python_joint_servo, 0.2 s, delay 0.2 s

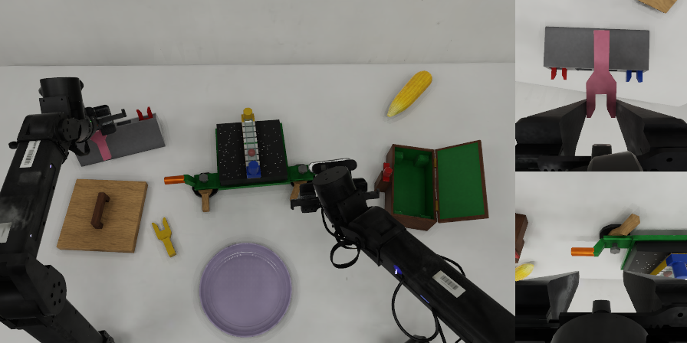R joints 35 78 59 -27 21 20, 345 -147 132, 71 7 -70, -10 100 0, 53. L joints 5 103 96 -44 -6 -11, 477 358 177, 61 17 -78, -30 95 -3, 34. Camera -18 -20 885, 47 2 -88, 1 -100 -2
right.servo_j([0.608, 1.368, 1.026, -0.480, 0.373, 0.344])
right.gripper.move(0.053)
left.servo_j([0.087, 1.797, 1.672, -0.765, -0.112, -0.185])
left.gripper.move(0.034)

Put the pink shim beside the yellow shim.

right.gripper.move(0.054)
left.servo_j([0.008, 1.582, 1.566, -1.161, -0.102, -0.325])
left.gripper.move(0.000)
